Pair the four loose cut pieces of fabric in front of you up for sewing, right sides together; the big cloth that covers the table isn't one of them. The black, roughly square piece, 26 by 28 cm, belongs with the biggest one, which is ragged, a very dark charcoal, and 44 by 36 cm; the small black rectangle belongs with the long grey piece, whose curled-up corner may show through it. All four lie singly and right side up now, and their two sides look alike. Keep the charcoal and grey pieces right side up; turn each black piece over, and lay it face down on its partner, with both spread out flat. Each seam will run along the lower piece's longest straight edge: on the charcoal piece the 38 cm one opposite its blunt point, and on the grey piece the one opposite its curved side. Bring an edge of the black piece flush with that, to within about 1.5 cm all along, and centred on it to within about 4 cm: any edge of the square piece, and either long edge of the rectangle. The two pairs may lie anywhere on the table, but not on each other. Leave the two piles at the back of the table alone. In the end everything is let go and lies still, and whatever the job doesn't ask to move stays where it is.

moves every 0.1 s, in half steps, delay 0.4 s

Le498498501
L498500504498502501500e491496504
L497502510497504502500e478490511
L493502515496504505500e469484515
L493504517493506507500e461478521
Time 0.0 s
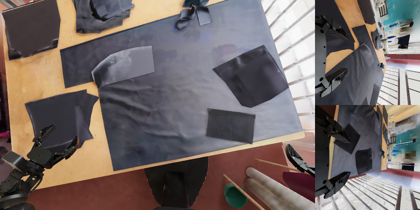C581 R612661239472558577594501533106e577639127 L390659245531556577592502461105e403613118

L494504522491508509500e451472528
L494504529491508509500e447468536
L497508534490510510500e443464544
L501508539489512513500e438460555
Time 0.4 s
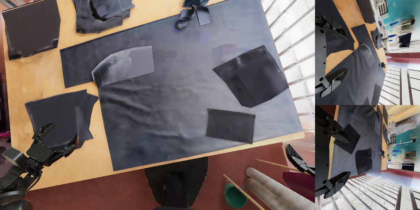C581 R612661239472558577594501533106e577639127 L390660247532559574591503458105e398611121

L507510544488514514500e438458565
L514512547488516514500e441456575
L523514552489516515500e443456586
L530518555489516515500e448456595
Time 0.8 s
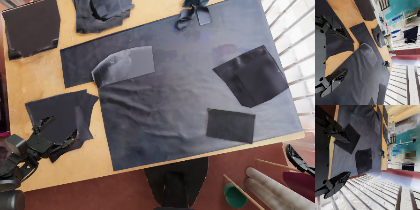C581 R612661239472558577594501533106e577639127 L390661254533566568588506452105e387604129

L542522558488520514500e454458607
L552526558486522515500e463462619
L567530558488522514500e474466625
L581534557491522514500e486472631
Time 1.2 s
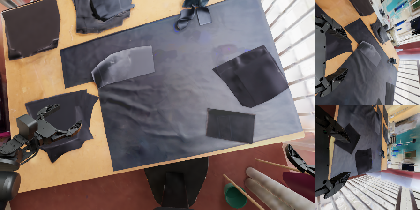C581 R612661239472558577594501533106e577639127 L395664265532575558580511441105e375594148

L594540551489524515500e500478636
L608542543488526514500e512486639
L622546535488526511500e527496636
L630550526490526510500e540500634
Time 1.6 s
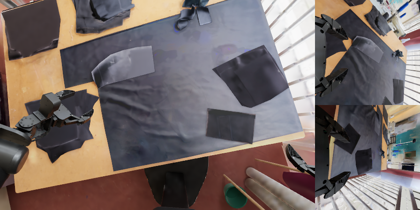C581 R612661239472558577594501533106e577639127 L408669278532583546568514428105e369588173

L641552514491528509500e554506629
L649554501491528509500e565516623
L655554486490528507500e576522615
L662550474494528505500e585528604
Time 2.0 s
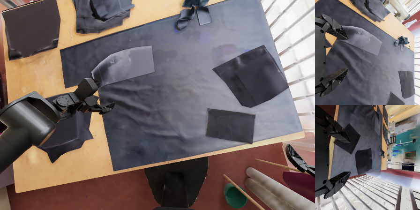C581 R612661239472558577594501533106e577639127 L429677285532588535555513417105e373586198

L661546460494528505500e593532591
L662542444492528503500e598536580
L661536435493526500500e602536569
L654532426494524499500e604536555
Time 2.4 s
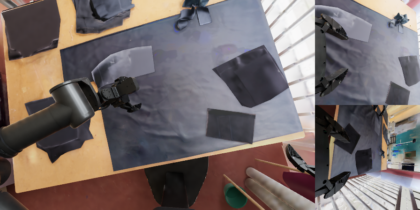C581 R612661239472558577594501533106e577639127 L464689284533592523534511407105e389590224

L646526419494524499500e603536544
L637520413493524497500e601536533
L627514410495522496500e596532524
L615508409496520498500e591530516
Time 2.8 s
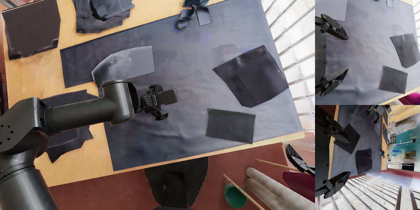C581 R612661239472558577594501533106e577639127 L493696273535593513518507402105e407595238

L604504412496518498500e585526508
L592500419495516496500e576522502
L576496428495514496500e563518499
L561494438498510497500e552516497
